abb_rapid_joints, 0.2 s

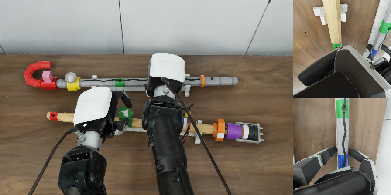R joints -52 20 -17 41 -108 19 24, 613 4 29, 15 15 -98, 99 2 15, 22, tips -2 136 179, -6 174 176, -16 123 109, -30 128 112, -51 130 118. L joints -24 -16 6 -15 87 13 -50, 495 55 88, 14 -58 -80, 97 -9 23, 27, tips 47 138 168, 44 183 163, 39 129 100, 54 130 101, 76 130 103. Camera 150 8 844, 46 0 -89, 1 -100 0
T_ROB_R: MoveAbsJ [-51.7,20.0,-17.4,40.8,-107.6,19.1,24.5], vmax, fine, tool0;
T_ROB_R: g_MoveTo 21.6;
T_ROB_R: Set_thumb [-1.6,135.5,179.3];
T_ROB_R: Set_index [-6.0,174.2,175.9];
T_ROB_R: Set_middle [-16.3,123.5,108.7];
T_ROB_R: Set_ring [-29.8,128.1,112.0];
T_ROB_R: Set_little [-51.0,129.7,118.0];
T_ROB_L: MoveAbsJ [-24.4,-16.2,6.0,-14.8,87.4,12.7,-50.3], vmax, fine, tool0;
T_ROB_L: g_MoveTo 26.8;
T_ROB_L: Set_thumb [46.7,137.8,167.5];
T_ROB_L: Set_index [43.8,182.6,163.5];
T_ROB_L: Set_middle [39.4,128.7,100.4];
T_ROB_L: Set_ring [54.2,130.4,101.1];
T_ROB_L: Set_little [76.1,130.3,103.0];

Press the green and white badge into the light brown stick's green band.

T_ROB_R: g_MoveTo 0.0;
T_ROB_R: Set_thumb [-1.7,135.3,179.4];
T_ROB_R: Set_index [-6.0,173.9,175.8];
T_ROB_R: Set_middle [-16.3,123.5,108.6];
T_ROB_L: MoveAbsJ [-23.9,-16.1,6.1,-13.9,87.1,12.7,-49.9], vmax, fine, tool0;
T_ROB_L: g_MoveTo 0.0;
T_ROB_L: Set_thumb [47.0,137.1,167.7];
